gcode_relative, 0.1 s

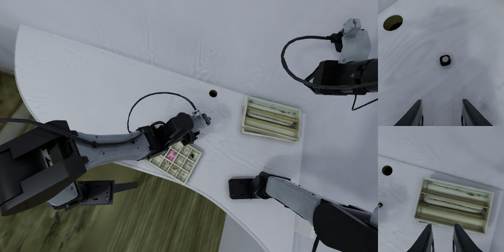R 268 -359 313, 47 -2 -88, -3 -100 1, 19. L 241 -93 44, 47 -62 -63, -86 -50 -14, 34. Camera 43 -16 668, 29 -8 -95, -2 -100 7

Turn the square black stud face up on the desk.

T2 G91 G1 X1.4 Y-2.9 Z-3.6 A-1.2 B0.2 C0.6 S33.9
